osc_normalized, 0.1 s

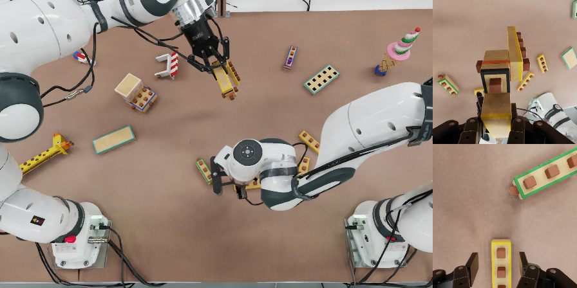R 127 -45 52, 0 0 -100, 99 12 0, 56. L 419 20 317, -43 -45 -78, 27 -89 36, 32. Camera -89 23 1038, 35 1 -94, 0 -100 -1

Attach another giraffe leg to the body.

[0.005, -0.001, -0.035, 0.000, 0.000, 0.000, -0.25, 0.000, 0.000, 0.000, 0.000, 0.000, 0.000, 0.99]
